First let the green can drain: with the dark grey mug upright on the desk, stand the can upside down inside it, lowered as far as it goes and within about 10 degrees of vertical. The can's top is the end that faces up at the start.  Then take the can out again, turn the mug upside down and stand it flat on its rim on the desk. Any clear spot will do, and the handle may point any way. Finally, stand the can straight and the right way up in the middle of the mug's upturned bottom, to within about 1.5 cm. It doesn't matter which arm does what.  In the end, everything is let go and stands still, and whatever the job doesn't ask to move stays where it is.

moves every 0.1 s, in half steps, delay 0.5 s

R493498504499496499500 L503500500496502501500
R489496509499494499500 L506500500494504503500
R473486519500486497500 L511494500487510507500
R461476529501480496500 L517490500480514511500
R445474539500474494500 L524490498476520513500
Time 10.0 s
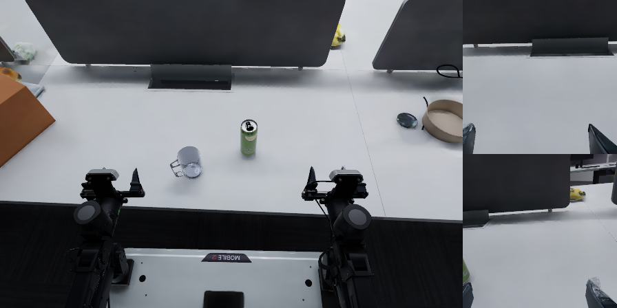C557 R563669347498507600600508501088 L414672352498510599600504502088

R440476544501470493500 L527494498472524514500
R458478531504480496500 L521498498479518510500
R458484531506480497500 L520496500480518509500
R448496541501476496500 L521496498477520509500
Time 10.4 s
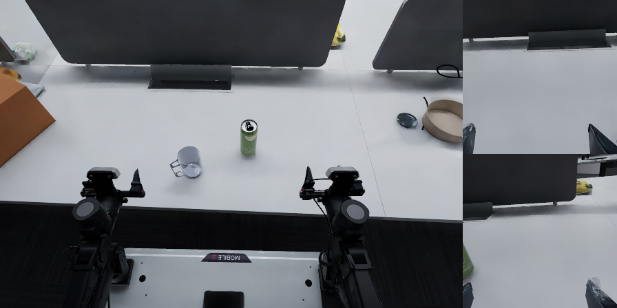C557 R558671352489514598599506510088 L416672351503521598600508495088

R452494534504478496500 L520492500482518507500
R452496532506478497500 L520494500482518504500
R447508537504478496500 L520492500479520504500
R448510533503478497500 L521490498482520504500
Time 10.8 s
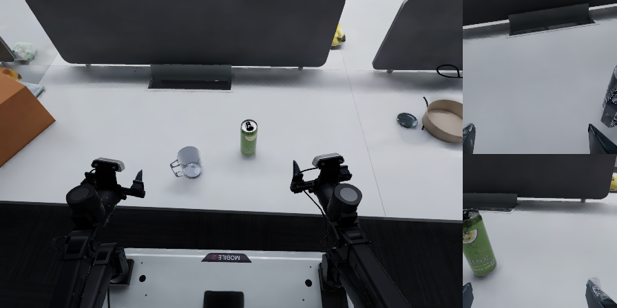C557 R550671357477517596597504523088 L419672351512535593598511483088

R449512529506478497500 L523492500482522502500
R448520527506478497500 L521492501480522500500
R449524523503480497500 L521490501483522500500
R466506517506486500500 L516492498489516500500
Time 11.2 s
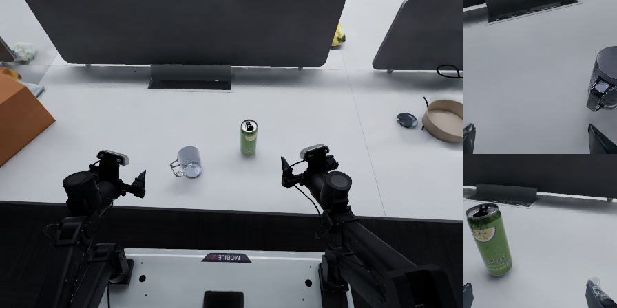C557 R541675364463522590593503537088 L422670351521547585595511470088

R472506512506488500500 L513494498490512499500
R475510509504490499500 L511492500491512497500
R476512507503490500500 L511490500493512499500
R479508507503490500500 L511492500493510499500
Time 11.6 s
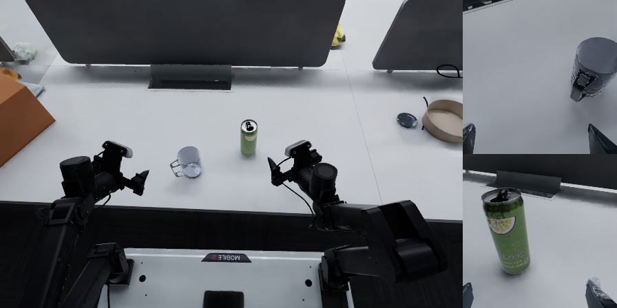C557 R532682369452524584587502549088 L426669352531558575590507458088

R480504506503492500500 L510494498496508499500
R484502504503494500500 L508494497496508499500
R487502504503494500500 L507494499496508499500
R486502503503494500500 L508494500496508499500
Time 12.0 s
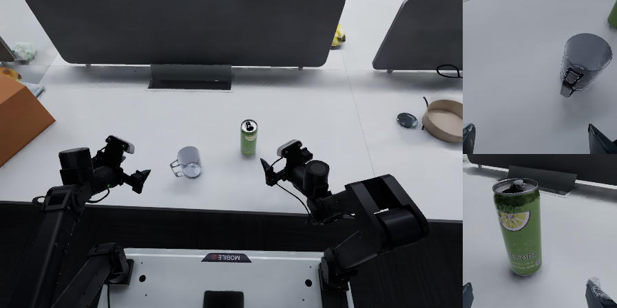C557 R527685371447525581584501554088 L427668352536562569588503452088

R484504502503494500500 L508494500497506497500
R487504502503494500500 L507494499497506497500
R493498501 L504494499
R496494501 L504494499
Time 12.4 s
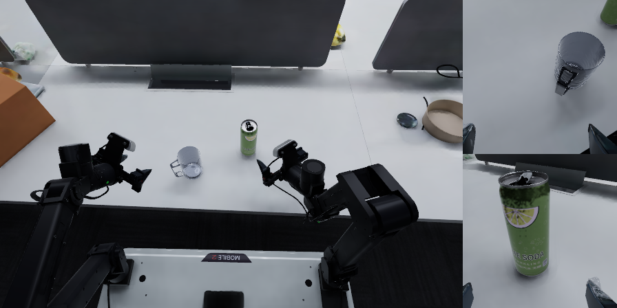C557 R525687372444525579582501557088 L428667352539565566586501448088

R497494500 L504494499
R499494501 L504496499
R499494501 L504496499
R497494500 L504496499
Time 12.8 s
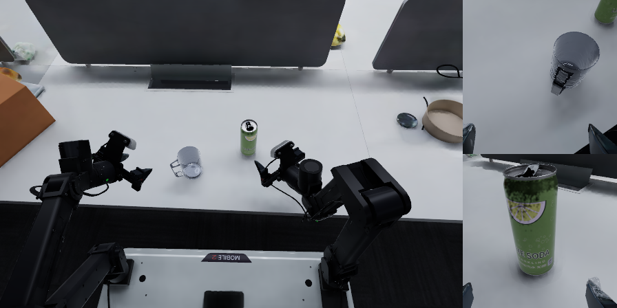C557 R523689372442526578580501559088 L429667353541566563585499447088

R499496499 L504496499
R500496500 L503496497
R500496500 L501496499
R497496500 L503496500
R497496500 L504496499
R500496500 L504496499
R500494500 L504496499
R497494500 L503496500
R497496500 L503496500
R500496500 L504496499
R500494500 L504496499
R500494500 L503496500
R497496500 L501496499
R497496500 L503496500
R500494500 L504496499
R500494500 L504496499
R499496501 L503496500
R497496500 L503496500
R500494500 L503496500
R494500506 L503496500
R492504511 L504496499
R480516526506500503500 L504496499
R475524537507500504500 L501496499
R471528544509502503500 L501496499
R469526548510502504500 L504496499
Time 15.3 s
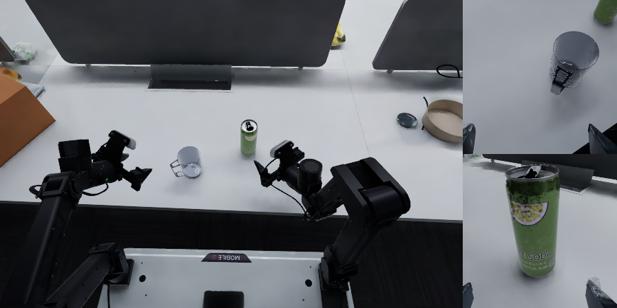C557 R523689373442525577580501560088 L429667352541566563584499446088

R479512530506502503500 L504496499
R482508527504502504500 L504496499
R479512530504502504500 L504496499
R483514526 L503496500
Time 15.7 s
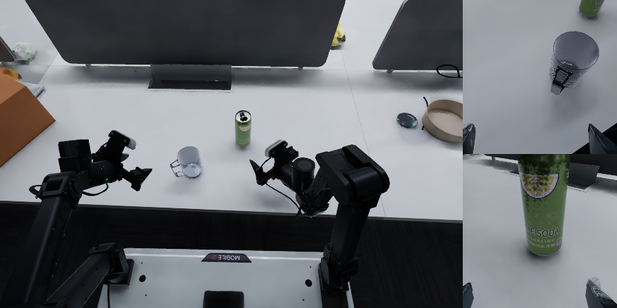C557 R518695379441524577580500561088 L429667352541566563584499446088

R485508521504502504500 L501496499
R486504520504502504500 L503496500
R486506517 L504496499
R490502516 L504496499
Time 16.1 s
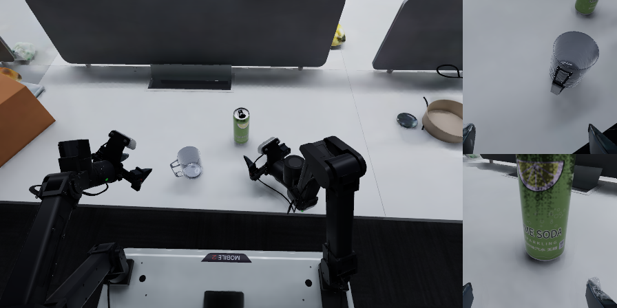C557 R514700385441521578580500560088 L429667352541566563584499446088

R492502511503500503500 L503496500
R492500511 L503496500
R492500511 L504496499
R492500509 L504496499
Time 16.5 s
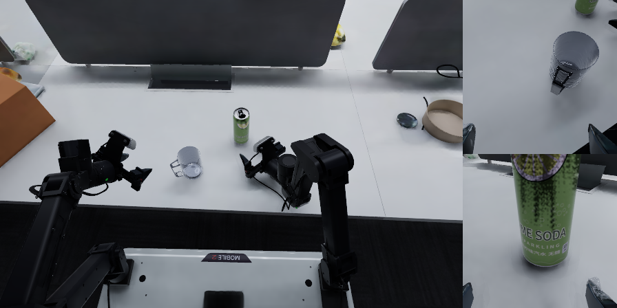C557 R511702389441519578580500560088 L429667352541566563584499446088

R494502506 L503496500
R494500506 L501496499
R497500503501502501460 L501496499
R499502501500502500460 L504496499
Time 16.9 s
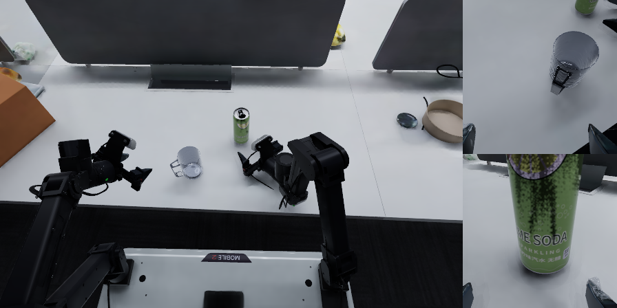C557 R509703392441518579580500560088 L429667352541566563584499446088

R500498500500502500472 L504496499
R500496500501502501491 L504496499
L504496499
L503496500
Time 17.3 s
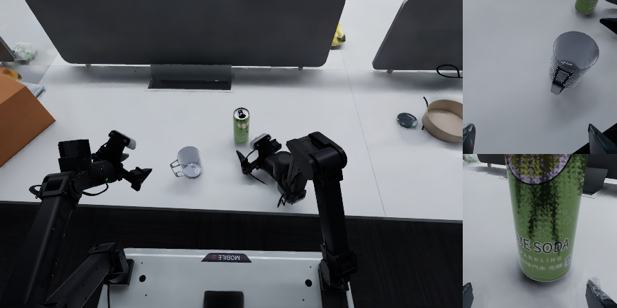C557 R508703393441518579580500560074 L429667352541566563584499446088

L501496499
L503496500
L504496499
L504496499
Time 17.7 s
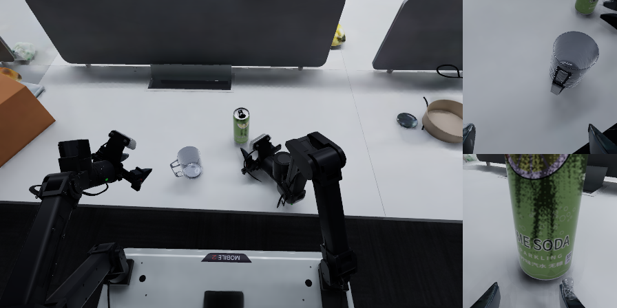C557 R508704393441518579580500560047 L429667352541566563584499446088

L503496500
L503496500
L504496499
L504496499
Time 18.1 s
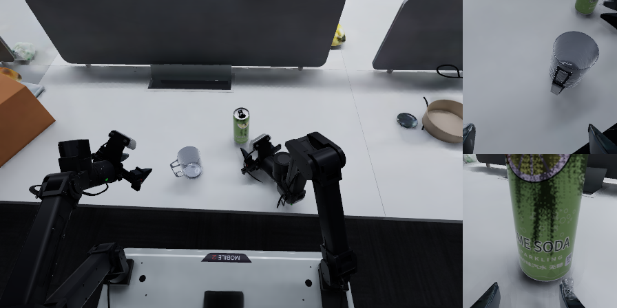C557 R508703393441517579580500560047 L429667352541566563584499446088

L501496499
L501496499
L504496499
L504496499
L503496500
L503496500
L504496499
L504496499
L503496500
L501496499
L503496500
L504496499
L504496499
L504496499
L504496499
L503496500
L501496499
L501496499
L504496499
R501500501500500500540 L504496499
R500500503500500500540 L503496500
R503498506500500500527 L503496500
R504498510500500500509 L504496499
R504498510 L504496499
R504500510 L503496500
R502500510 L503496500
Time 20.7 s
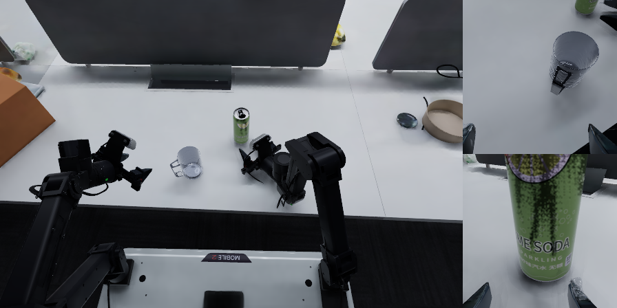C557 R508703393441517579580500559079 L429667352541566563584499446088

R500498514 L503496500
R490500521500498500500 L503496500
R483502528 L503496500
R478508528 L503496500
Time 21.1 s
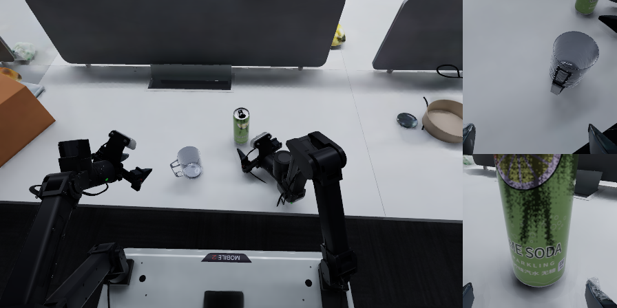C557 R509702395442516580581500559087 L429667352541566563584499446088

R479510524 L503496500
R483510520 L501496499
R490508516
R490506513
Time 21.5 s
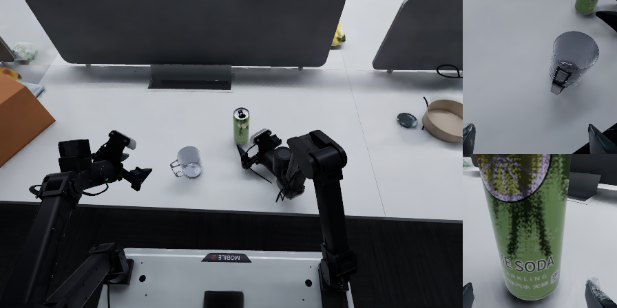C557 R508701399442515580581499559087 L429667352541566563584499446088

R490506513
R490506513
R492506511
R493506510
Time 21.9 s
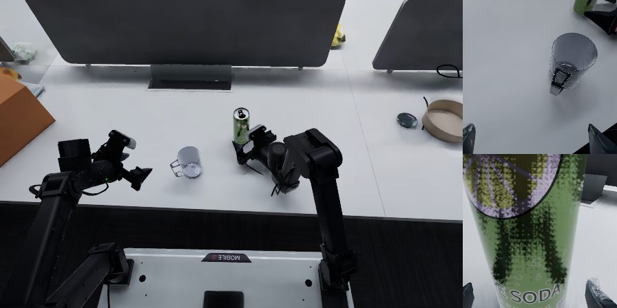C557 R504702403441515579580499560087 L429667352542565563584499446088

R494504509
R497506506499500501460
R500504503500500500460
R500502500500500500473
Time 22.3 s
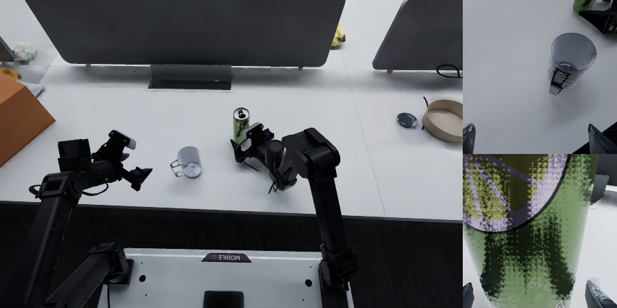C557 R503703405441516579580499560087 L429667352542565563584499446088

R499498501500500500490
R499498501500500500490
R499498501500500500490
hold
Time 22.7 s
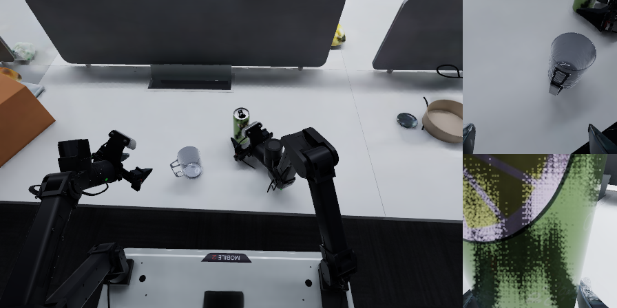C557 R502704406441516579580500559057 L429667352542565563584499446088

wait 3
R500486500
R500474500
R496436496507500504490
R491400494514500508490
R486374494518500513490
R487374493518500513490
R493400493516500510490
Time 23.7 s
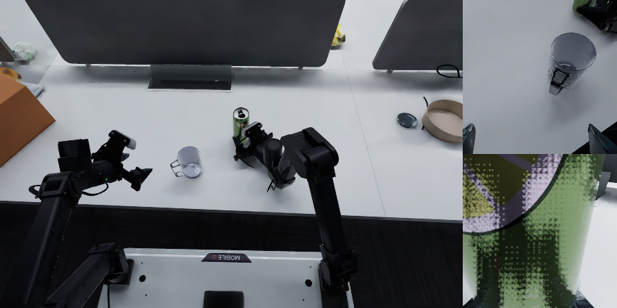C557 R502703406442518579580500559058 L429667352542565563584499446088

R494424494511500508490
R499460499506502506490
R500478500
R503486500
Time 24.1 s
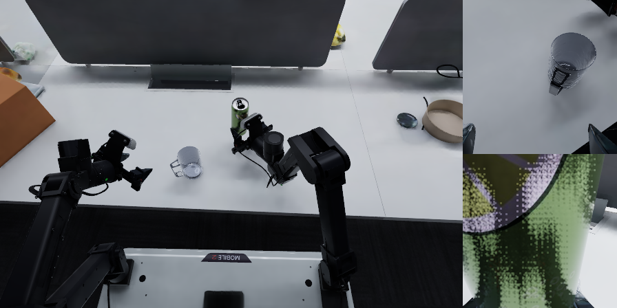C557 R500684405441508580580500560058 L429667352542565563584499446088

R503484500
R501484501
R501482501
R501482501
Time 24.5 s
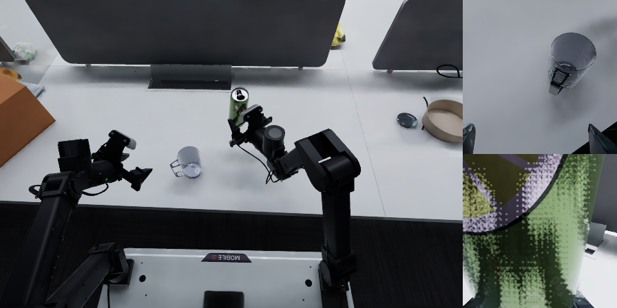C557 R499677404440504580580500560058 L429667352542565563584499446088

R501482501
R501482501
R501482501
R501484501
R501486501
R501490501
R501494501
R500494500
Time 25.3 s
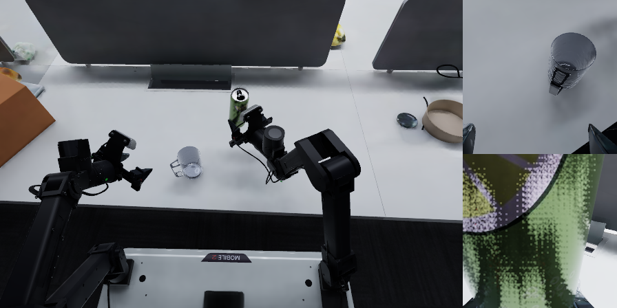C557 R499677404441504580581501559058 L429667352542565563584499446088

R500494500
R501496501
hold
hold
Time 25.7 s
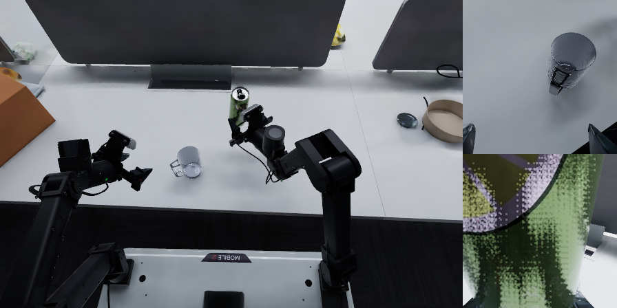C557 R499675404441503581581500559058 L429667352542565563584499446088

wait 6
R499500499472498537490
R499500499444498574490
R500500500429498595490
R500500500425496602490
R500502500423496604490
R499502499423496604490
R496502499423496604490
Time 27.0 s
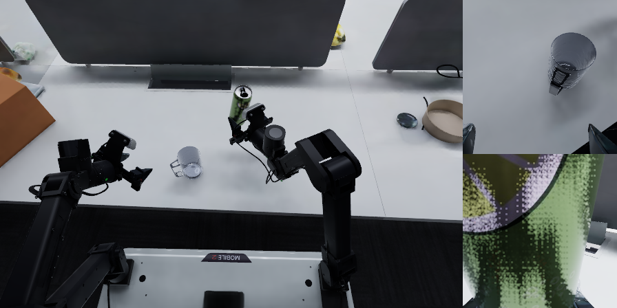C557 R499675404441502581578526557058 L429667352542565563584499446088

R496504499422496603490
R496504499422496603490
R497506497422496603490
R490498493447496568490
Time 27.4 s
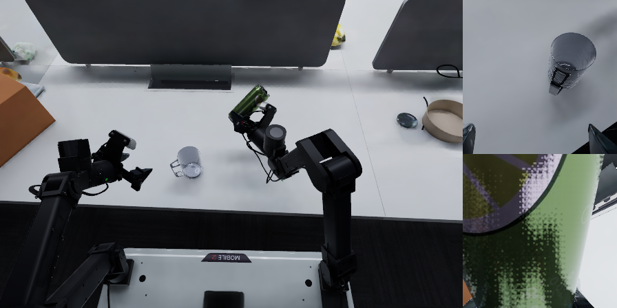C557 R500674405441501580539588527058 L429667352542565563584499446088

R484490487473498536490
R469466475485496524490
R460448466483498526490
R454440461479496530490
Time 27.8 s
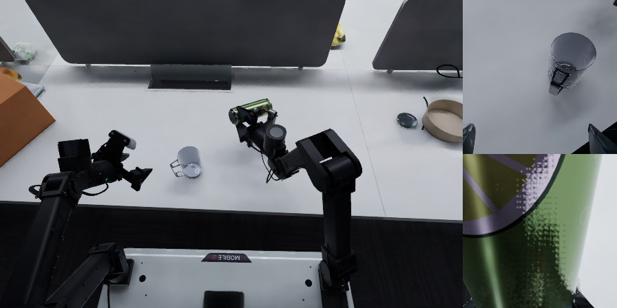C557 R499674405440500580475595481058 L429667352542565563584499446088

R450444459478496531490
R452456461475496531490
R452460461473496533490
R453462462475496534490
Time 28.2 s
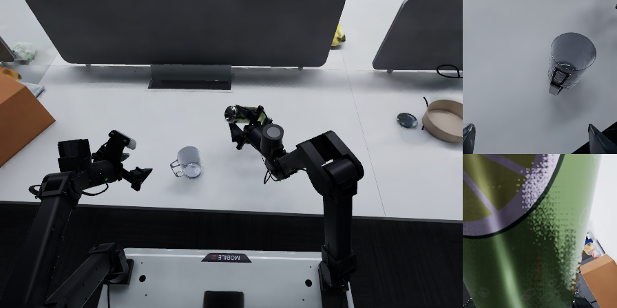C557 R494667401439497579454583468058 L429667352542565563584499446088

R453462465476496533490
R453468465476496533490
R453474462476496533490
R453482462476494533490
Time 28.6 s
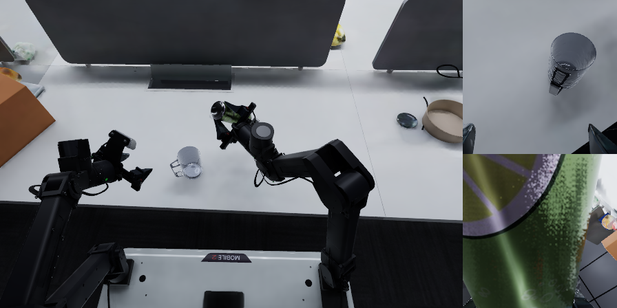C557 R484655393438494578439566456058 L429667352542565563584499446088

R454486464476494533490
R457488466476496530490
R462494471479496527490
R469500478482496521490
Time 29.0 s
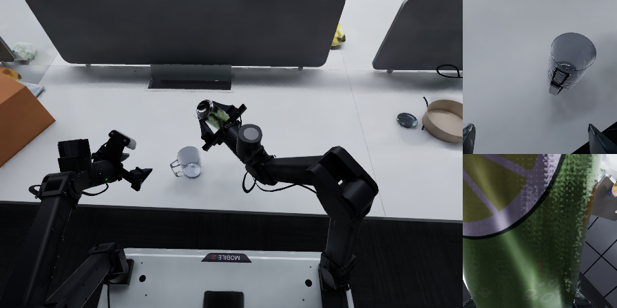C557 R475648385437491577428544447058 L429667352542565563584499446088

R476506485486498517490
R479508487489498514490
R480508489492498511490
R483506489492498509490
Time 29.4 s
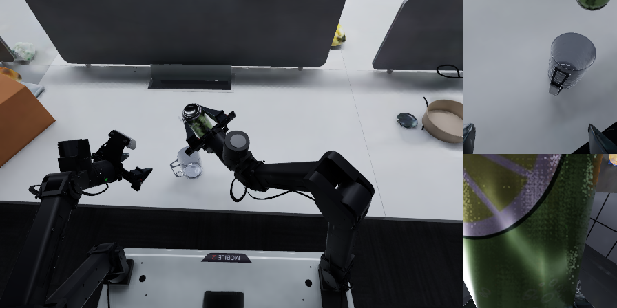C557 R465644378436488576423519439058 L429667352542565563584499446088

R484504490492498509490
R487506493494498506490
R487508493496498504490
R486510492494500506490
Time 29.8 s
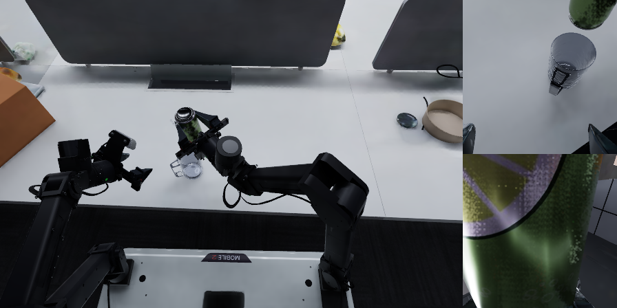C557 R462644375437487576423509437058 L429667352542565563584499446088

R486506492494500506490
R491506494
R497504500
R497506500
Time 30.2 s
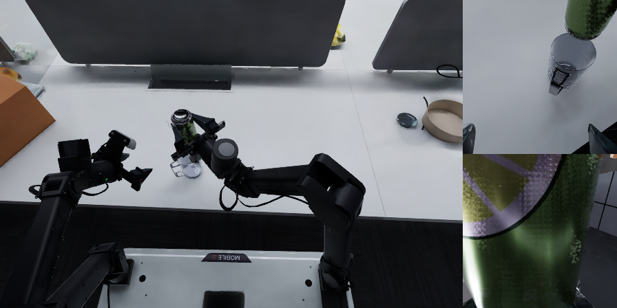C557 R460644374437487576423503436058 L429667352542565563584499446088

R497506500
R497506500
R497506500
R497506500
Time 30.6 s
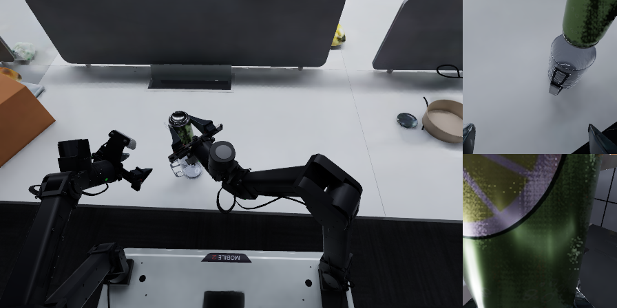C557 R459644373437486576423500436058 L429667352542565563584499446088

R497506500
R497504500
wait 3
R499506499
R497512500
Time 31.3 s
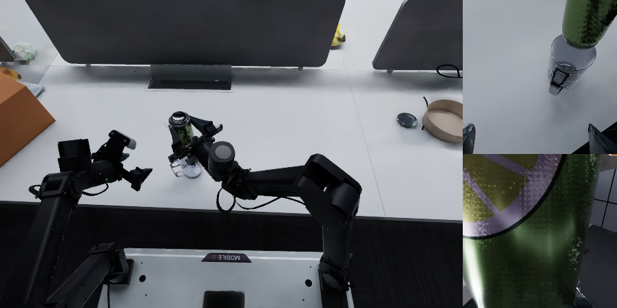C557 R459645373437487577423500436058 L429667352542565563584499446088

R497520500
R499528499
R499534499
R500536500
R501540499
R501544499
R501554499
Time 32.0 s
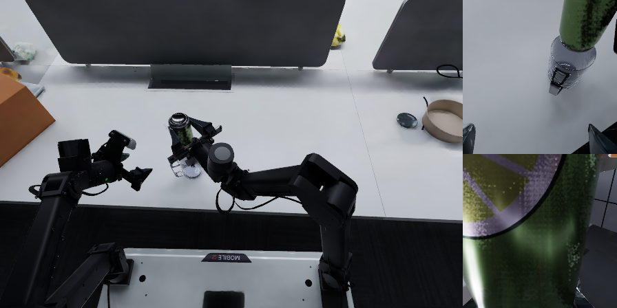C557 R458648373437487577423500436058 L429667352542565563584499446088

R503560500
R503562500
R506556500
R506534500
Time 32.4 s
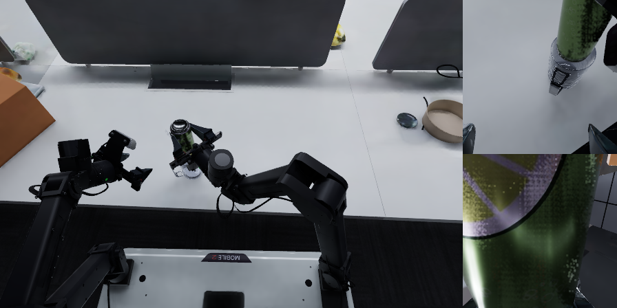C557 R458657373437487577423500436058 L429667352542565563584499446088

R504528499
R503526500
R503532500
R503526500
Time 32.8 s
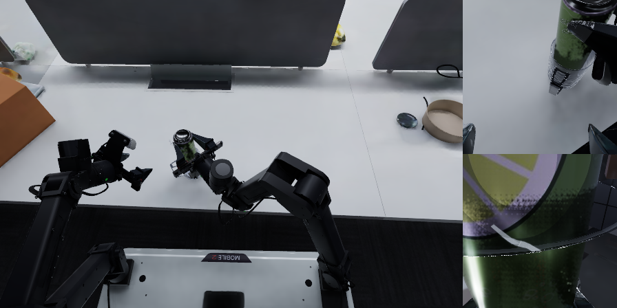C557 R458668373437488577423500437058 L429667352542565563584499446088

R503514500
R501512499
R501514499
R501518499
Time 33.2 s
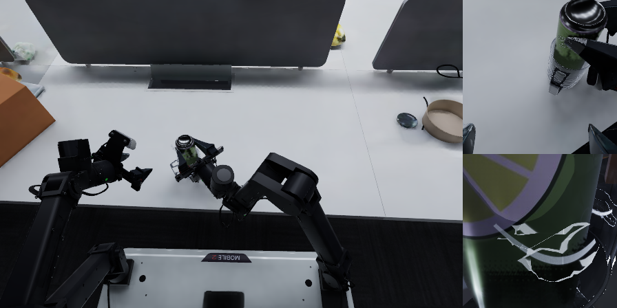C557 R458673373437487577422500437058 L429667352542565563584499446088

R501512499
R501508499
R501510499
R501508499500498500524
